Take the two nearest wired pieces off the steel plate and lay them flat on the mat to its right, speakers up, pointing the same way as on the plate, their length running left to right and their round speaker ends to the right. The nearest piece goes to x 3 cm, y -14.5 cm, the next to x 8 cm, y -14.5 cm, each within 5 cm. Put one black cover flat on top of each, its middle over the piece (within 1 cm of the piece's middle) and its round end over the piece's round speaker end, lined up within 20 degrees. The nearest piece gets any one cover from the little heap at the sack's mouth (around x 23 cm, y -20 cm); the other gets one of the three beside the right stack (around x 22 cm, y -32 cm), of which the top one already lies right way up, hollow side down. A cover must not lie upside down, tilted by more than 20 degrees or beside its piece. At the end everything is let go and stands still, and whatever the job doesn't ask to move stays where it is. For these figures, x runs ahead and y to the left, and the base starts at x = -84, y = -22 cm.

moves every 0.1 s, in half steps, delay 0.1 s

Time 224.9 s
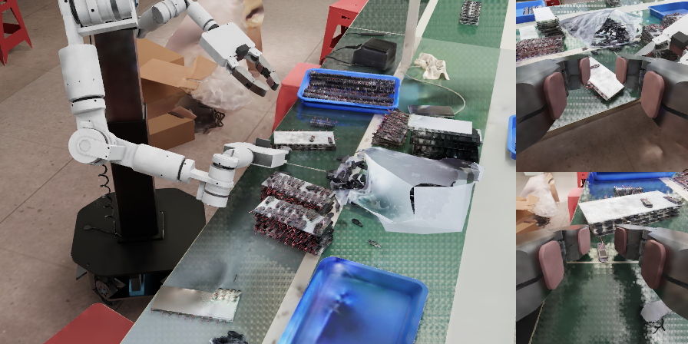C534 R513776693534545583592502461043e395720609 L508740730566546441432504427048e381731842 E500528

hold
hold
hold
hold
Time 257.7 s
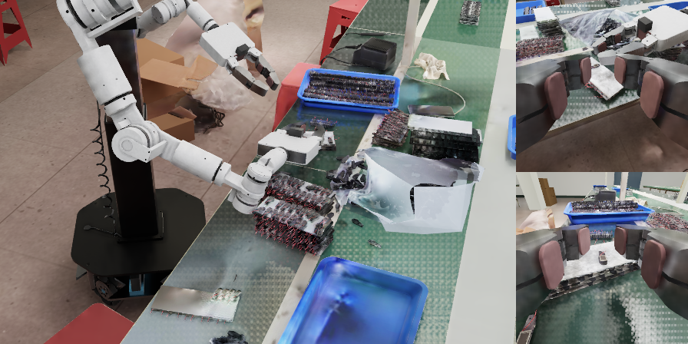C534 R541763705539523589592501460043e420722623 L508740730566546441432504426046e381731842 E500528

hold
hold
hold
hold
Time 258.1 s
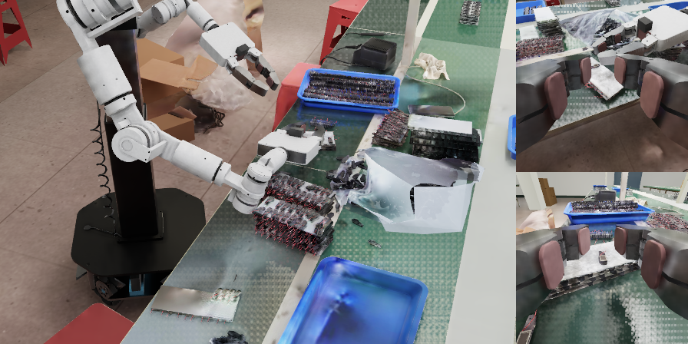C534 R541763705539523589592501460043e420722623 L508740730566546441432504426046e381731842 E500528

hold
hold
hold
hold
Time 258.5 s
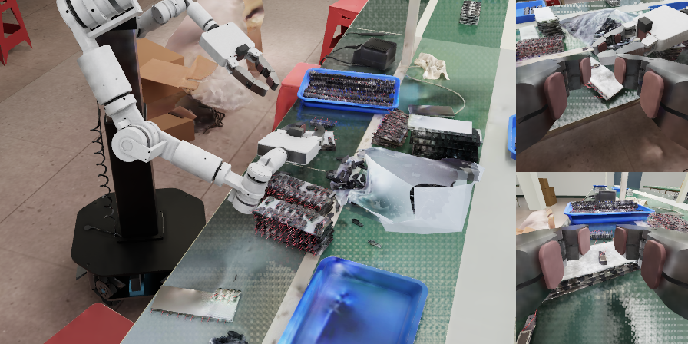C534 R541763705539523589592501460043e420722623 L508740730566546441432504426046e381731842 E500528

hold
hold
hold
hold
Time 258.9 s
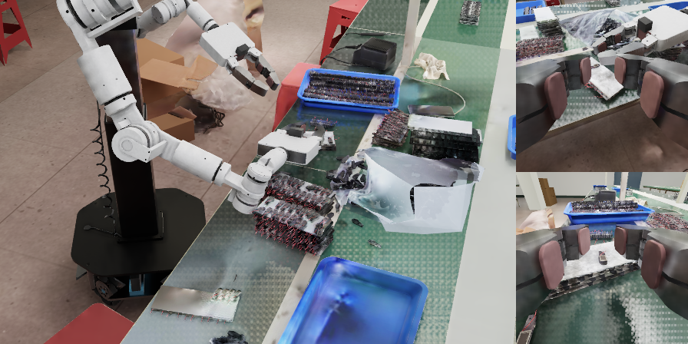C534 R541763705539523589592501460043e420722623 L508740730566546441432504426046e381731842 E500528

hold
hold
hold
hold
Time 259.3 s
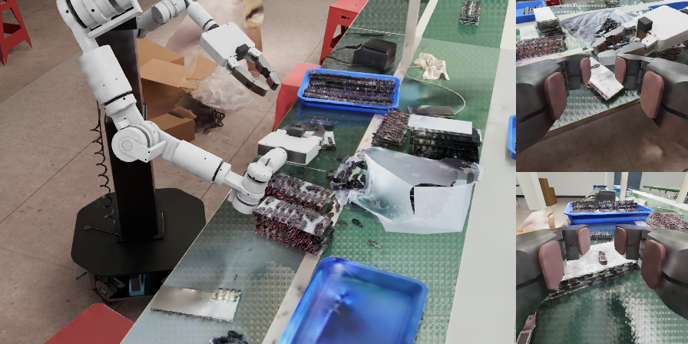C534 R541763705539523589592501460043e420722623 L508740730566546441432504426047e381731842 E500528

hold
hold
hold
hold
